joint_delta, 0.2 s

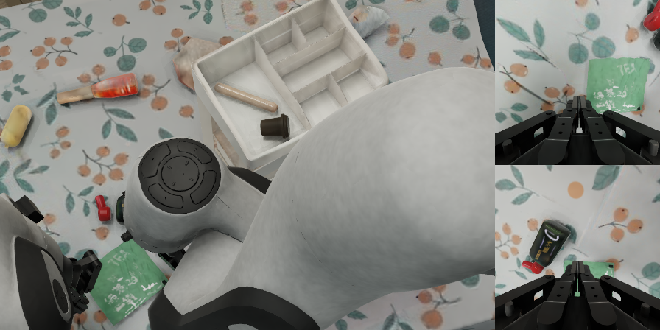R joints 35 16 5 -144 -6 174 69, 392 95 76, 18 17 -97, -91 -35 -23, 2. L joints 3 0 -9 -164 -18 161 -58, 337 214 62, -5 -10 -99, 41 -91 7, 1. Camera 118 39 876, 39 -11 -91, -26 -97 0

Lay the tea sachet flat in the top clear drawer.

R539503463495492517497499 L500500500500500500500499
